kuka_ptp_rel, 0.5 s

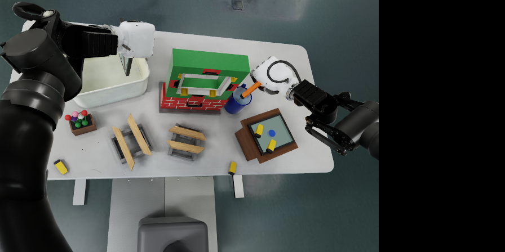R joints 104 -18 -57 66 -65 -15 0, 558 -180 142, 3 8 -100, 72 69 8, 18, tips -63 126 174, -72 166 192, -67 123 143, -86 121 132, -107 126 124. L joints -97 21 40 -35 109 35 -36, 591 222 202, 37 22 -90, 20 -97 -15, 9, tips 31 120 190, 33 167 199, 40 128 150, 61 130 141, 82 136 135. Camera 195 170 748, 31 -19 -93, 0 -98 20

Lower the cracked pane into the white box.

R: GRIP(0.0)
L: PTP_REL {A1 4.93, A2 -2.68, A3 0.69, A4 1.64, A5 1.98, A6 1.43, A7 4.94}
L: GRIP(0.0)
